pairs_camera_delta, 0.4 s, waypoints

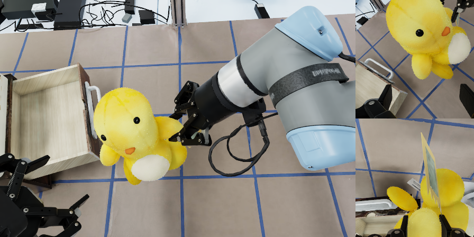R -10 23 498, -59 42 69, 14 89 -42, 43. L -181 98 372, 31 -22 92, 73 68 -8, 88. Camera 784, -5 -42 -91

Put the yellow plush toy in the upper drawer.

R: grip=-39 | L: position x=+31 y=-18 z=+115 rotation rx=+2.5 ry=+4.1 rz=-2.7
